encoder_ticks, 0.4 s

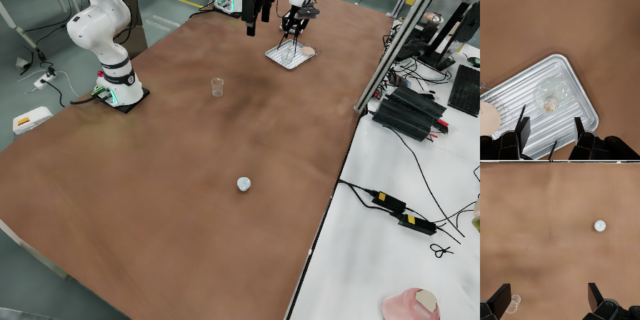R joints 4 2 1 -87 -1 94 5, 588 -476 497, 10 -1 -99, 1 -100 1, 88. L joints -14 25 -23 -108 11 129 4, 515 173 156, -3 -1 -100, -71 -70 3, 55. Camera 858 -1137 869, -22 53 -82, 88 47 7
2088,2067,2060,1061,2035,3121,2106,88,1894,2327,1782,820,2179,3515,2098,55

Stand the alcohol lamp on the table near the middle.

2088,2067,2060,1061,2035,3121,2106,88,1888,2326,1787,815,2196,3531,2085,55
